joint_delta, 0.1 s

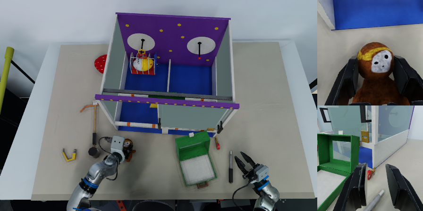R joints 6 -61 -3 30 73 -24 72, 239 -329 103, 85 53 -1, 53 -85 0, 29. L joints -16 61 -9 -22 -85 51 33, 318 143 28, 66 -27 -70, -26 -96 13, 44. Camera 75 -10 1044, 39 1 -92, -2 -100 -1

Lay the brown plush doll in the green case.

R500500500500500500500501 L502524526475452519516493
